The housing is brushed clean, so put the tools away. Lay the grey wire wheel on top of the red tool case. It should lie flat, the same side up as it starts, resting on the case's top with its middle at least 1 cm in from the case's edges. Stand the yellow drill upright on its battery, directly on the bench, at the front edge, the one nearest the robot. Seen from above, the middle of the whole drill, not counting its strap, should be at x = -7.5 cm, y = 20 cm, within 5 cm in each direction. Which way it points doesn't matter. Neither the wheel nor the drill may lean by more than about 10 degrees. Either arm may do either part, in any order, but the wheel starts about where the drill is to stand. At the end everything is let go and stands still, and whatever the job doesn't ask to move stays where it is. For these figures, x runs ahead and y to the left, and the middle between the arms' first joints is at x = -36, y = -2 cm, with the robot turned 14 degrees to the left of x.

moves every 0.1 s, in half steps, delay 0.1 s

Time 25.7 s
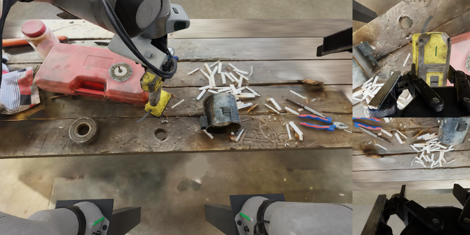C565 R590570323500586551400501500088e578533172 L485616340497600496410499543058e433507244

L465428415514502488490
L458428415514502488490
L458428425514502488490
L448430431515502487490
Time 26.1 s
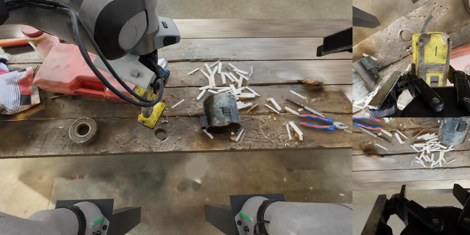C565 R590570323500586551400501500088e578533172 L479615327497600497410499543058e429505231

L439434436514502486490
L442436447514502486490
L447460455514502486490
L459480466514502486490
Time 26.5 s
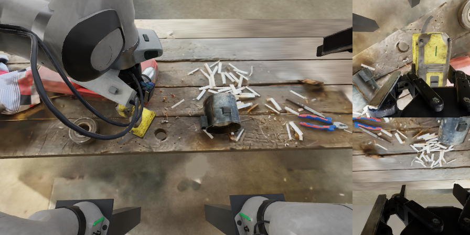C565 R590570323500586551400501500088e578533172 L469616318497600497410498543058e425506219

L475484479514504486490
L492492491514504486490
L504488502513502487490
L513474510513502487490
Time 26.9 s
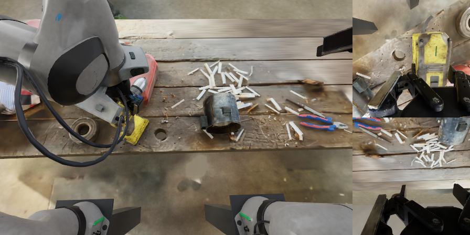C565 R590570323500586551400501500088e578533172 L463623313498600498410499543058e423507214

L515470511511502488490
L515468511508502491490
L513472510508502491490
L512476508506502492490
